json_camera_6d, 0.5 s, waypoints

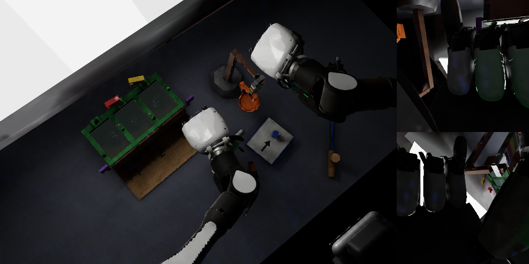R 186 -145 1050, 0 23 97, 63 75 -18, 70, tips 26 122 72, 30 27 78, 19 75 5, 35 73 -7, 50 72 -24. L 51 -1 1191, 47 -38 80, -72 -69 9, 50, tips 37 -116 67, 38 -41 71, 19 -76 8, 34 -74 -5, 46 -74 -24. Camera 1218, 0 -22 -97
{"right": {"position": [0.186, -0.145, 1.050], "rotation": [0.773, -0.617, 0.145, 0.634, 0.753, -0.175], "gripper": 0.070, "thumb": [0.026, 0.122, 0.072], "index": [0.030, 0.027, 0.078], "middle": [0.019, 0.075, 0.005], "ring": [0.035, 0.073, -0.007], "little": [0.050, 0.072, -0.024]}, "left": {"position": [0.051, -0.001, 1.191], "rotation": [-0.517, 0.612, 0.598, -0.715, -0.693, 0.091], "gripper": 0.050, "thumb": [0.037, -0.116, 0.067], "index": [0.038, -0.041, 0.071], "middle": [0.019, -0.076, 0.008], "ring": [0.034, -0.074, -0.005], "little": [0.046, -0.074, -0.024]}}

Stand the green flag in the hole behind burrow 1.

{"right": {"position": [0.186, -0.145, 1.050], "rotation": [0.773, -0.617, 0.145, 0.634, 0.753, -0.175], "gripper": 0.075, "thumb": [0.026, 0.122, 0.072], "index": [0.030, 0.027, 0.078], "middle": [0.019, 0.075, 0.005], "ring": [0.035, 0.073, -0.007], "little": [0.050, 0.072, -0.024]}, "left": {"position": [0.071, 0.022, 1.232], "rotation": [-0.498, 0.607, 0.620, -0.717, -0.690, 0.099], "gripper": 0.056, "thumb": [0.037, -0.116, 0.067], "index": [0.038, -0.041, 0.071], "middle": [0.019, -0.076, 0.008], "ring": [0.034, -0.074, -0.005], "little": [0.046, -0.074, -0.024]}}
